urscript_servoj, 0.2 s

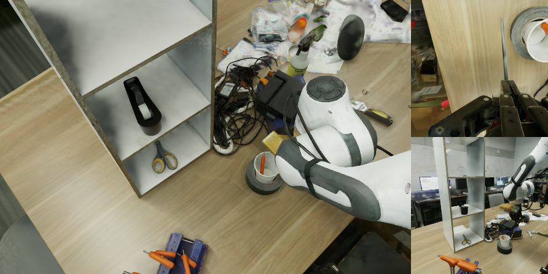R joints 27 10 -46 -133 0 136 76, 466 -184 264, -10 -8 -99, 99 -9 -10, 5. Camera 361 236 1115, 35 -28 -89, -63 -78 -1
servoj([0.4719, 0.1723, -0.8061, -2.3199, -0.0004, 2.3768, 1.3264])
rq_move(241)

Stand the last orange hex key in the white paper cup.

servoj([0.5772, 0.3566, -0.8539, -2.1827, -0.2226, 2.4212, 1.6346])
rq_move(255)
